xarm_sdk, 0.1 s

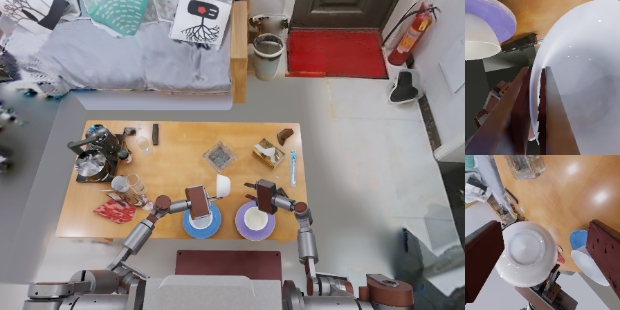R 527 -99 172, 45 75 -49, -64 -11 -76, 60. L 494 42 162, 33 -86 -38, 94 27 21, 5. Camera 42 -49 1547, 44 2 -90, 1 -100 -2
right.set_servo_cartesian([527.2, -99.4, 172.4, -122.8, 25.5, -46.6])
right.set_gripper_position(602)
left.set_servo_cartesian([494.1, 41.5, 162.3, 150.8, 64.0, 79.3])
left.set_gripper_position(47)

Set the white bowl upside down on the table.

right.set_servo_cartesian([543.0, -75.4, 174.5, -118.1, 30.5, -45.8])
right.set_gripper_position(612)
left.set_servo_cartesian([495.1, 43.8, 161.1, 150.6, 63.7, 79.0])
left.set_gripper_position(0)
